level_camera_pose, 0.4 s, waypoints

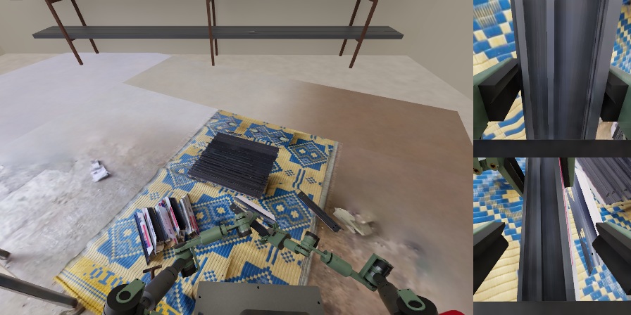R 155 1204 555, -44 64 62, 69 -20 69, 73. L 87 1228 617, 24 90 36, 61 -43 67, 52. Camera 1418, -1 72 70, 100 1 0
R539801389456564562569480569073 L522807404524590536561457567052

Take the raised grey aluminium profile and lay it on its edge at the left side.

R541788387456564563569480569075 L522806404524590536561457567010
